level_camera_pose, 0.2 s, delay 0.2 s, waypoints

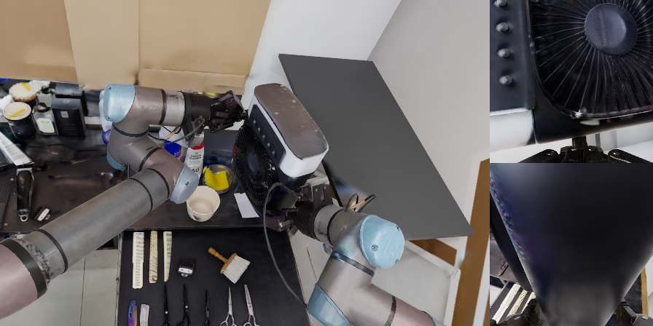R 243 694 445, -29 73 61, 90 0 43, 81. L 140 588 625, 93 21 31, -23 97 4, 1. Camera 1121, 17 76 62, 98 -22 0
R561673361471573561590500543081 L535647406593521531477597504001

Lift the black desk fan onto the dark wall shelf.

R577659354480573565595500530041 L558633402596521517478597507000
